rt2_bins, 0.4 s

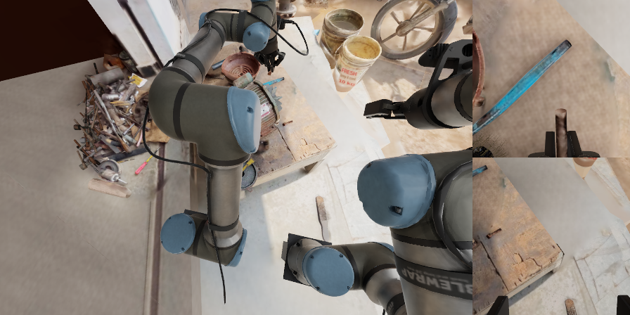R 377 -278 404, 45 0 -89, 1 -100 0, 88. L 740 45 165, 8 -16 -98, -18 -97 14, 13. Camera 52 -15 833, 34 17 -93, 22 -97 -10

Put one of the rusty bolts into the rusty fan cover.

0 128 128 128 128 128 128 0 172 195 97 119 124 141 255
